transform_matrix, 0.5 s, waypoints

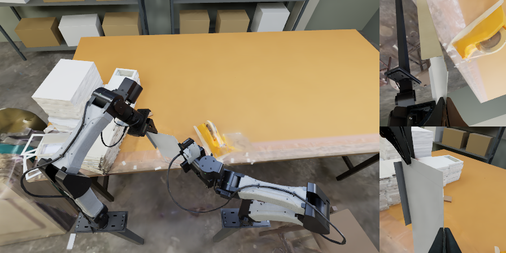R 218 -30 270, 80 59 -14, 60 -78 17, 1. L 265 72 304, 4 -54 -84, 92 -31 25, 2. Camera -157 -36 947, 57 -4 -82, -3 -100 3
right matrix: 0.007 0.601 0.799 0.218 0.218 -0.781 0.585 -0.030 0.976 0.170 -0.137 0.270; gripper: 0.001
left matrix: 0.394 0.918 0.040 0.265 0.779 -0.310 -0.544 0.072 -0.487 0.246 -0.838 0.304; gripper: 0.002

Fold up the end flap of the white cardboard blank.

right matrix: 0.099 0.660 0.744 0.214 0.182 -0.748 0.639 -0.030 0.978 0.072 -0.194 0.271; gripper: 0.000
left matrix: 0.418 0.899 0.127 0.264 0.773 -0.279 -0.570 0.073 -0.477 0.337 -0.812 0.303; gripper: 0.000
